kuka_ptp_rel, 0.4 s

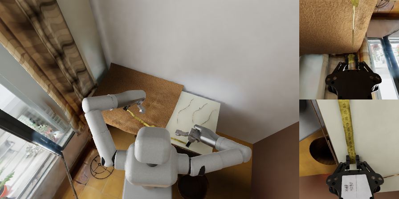R joints 83 71 -124 -116 44 53 18, 259 -302 4, 0 0 -100, 92 -40 0, 15. L joints -121 26 131 -98 -13 45 -79, 436 244 230, 12 45 -88, -96 27 0, 15. Camera -165 21 1366, 52 3 -85, 9 -100 3

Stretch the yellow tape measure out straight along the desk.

R: GRIP(10.5)
L: GRIP(11.0)
